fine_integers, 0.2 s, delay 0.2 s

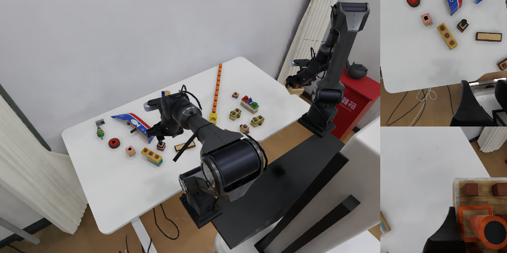R 220 -472 128, 42 -19 -89, -48 -88 -4, 63. L 193 292 297, 33 1 -94, -17 -98 -7, 37. Camera -257 508 932, 53 -37 -77, -57 -82 0
21959,-47150,12764,28822,-7464,7221,6320,19319,29170,29745,-30425,2837,-5102,3692

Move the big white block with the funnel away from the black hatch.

22175,-48080,7733,28357,-7938,7900,2219,19319,29171,29745,-30424,2839,-5091,3600
